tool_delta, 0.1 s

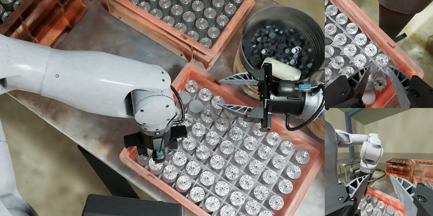R 125 697 245, -99 2 11, 11 0 99, 48. L -13 884 157, 5 96 -28, -98 0 -19, 40. Camera 999, 0 96 29, 100 0 0

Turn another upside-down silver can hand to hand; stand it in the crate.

R500500500500500500499 L490496494500491498499
